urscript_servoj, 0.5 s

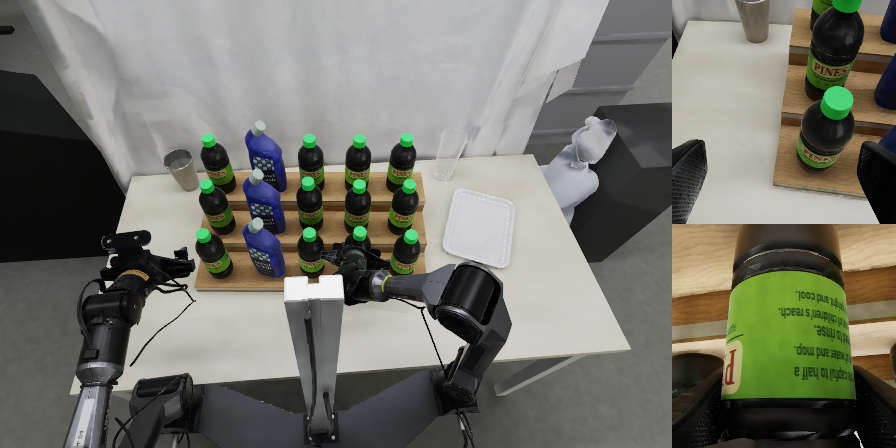R joints 54 99 -49 -71 48 -58, 320 -108 135, 73 -16 -66, 25 97 3, 65. L joints 5 43 -38 -1 38 1, 245 311 290, 78 7 -63, 7 -100 -3, 87. Camera -159 -22 976, 56 -4 -83, -6 -100 0
servoj([0.9413, 1.7346, -0.8481, -1.2422, 0.8400, -1.0094]) # right
rq_move(89) # right
servoj([0.0823, 0.7498, -0.6639, -0.0234, 0.6607, 0.0225]) # left
rq_move(33) # left

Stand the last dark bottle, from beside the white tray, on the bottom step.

servoj([0.9433, 1.7596, -0.8401, -1.2462, 0.8536, -1.0154]) # right
rq_move(157) # right
rq_move(30) # left
